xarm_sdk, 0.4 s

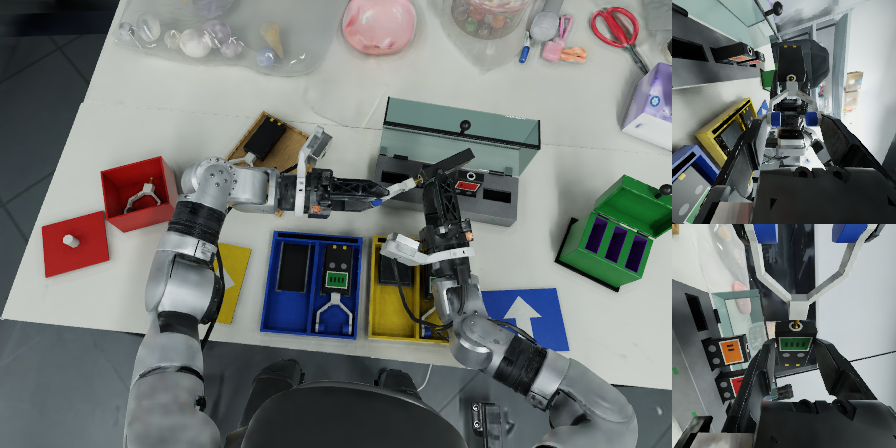R 376 -78 144, 93 29 20, -17 -13 98, 40. L 337 -1 147, 13 -98 -11, -18 -14 97, 54. Camera 94 17 692, 34 5 -94, 15 -99 0
right.set_servo_cartesian([376.1, -78.1, 143.7, 78.6, -3.9, 108.3])
right.set_gripper_position(396)
left.set_servo_cartesian([337.3, -1.4, 147.1, 96.7, -11.0, 6.3])
left.set_gripper_position(533)

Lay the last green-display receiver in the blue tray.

right.set_servo_cartesian([376.2, -78.2, 143.9, 78.7, -3.6, 107.9])
right.set_gripper_position(289)
left.set_servo_cartesian([345.8, -12.5, 147.4, 96.8, -11.3, 6.3])
left.set_gripper_position(431)
